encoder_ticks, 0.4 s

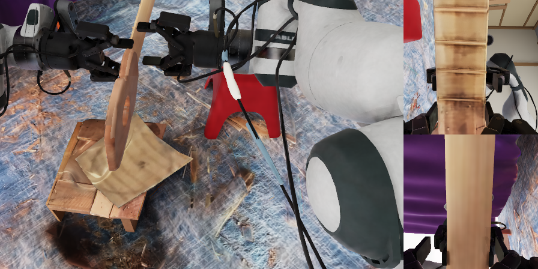R joints 17 18 -7 -113 103 102 -42, 612 100 385, 13 99 -1, 0 -1 -100, 89. L joints 20 27 -8 -101 -74 75 38, 583 115 379, -14 -99 0, 1 0 100, 65. Camera 3 -4 949, 56 -2 -83, -3 -100 1
2245,2251,1964,763,3221,3207,1566,89,2277,2353,1962,903,1207,2900,2478,65

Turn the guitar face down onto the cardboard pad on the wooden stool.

2251,2279,1971,792,3231,3214,1566,89,2277,2353,1962,903,1207,2900,2478,26
